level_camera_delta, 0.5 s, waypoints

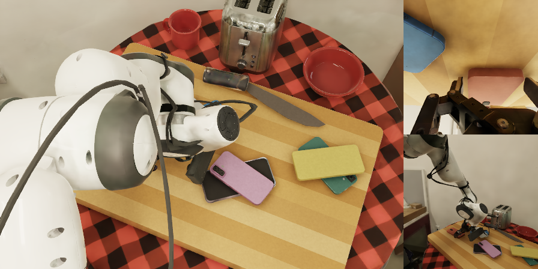R -148 1097 563, -58 78 22, -37 0 -93, 87. Camera 1146, 0 88 48, 100 0 0

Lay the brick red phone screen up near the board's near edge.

R500500500500499501447
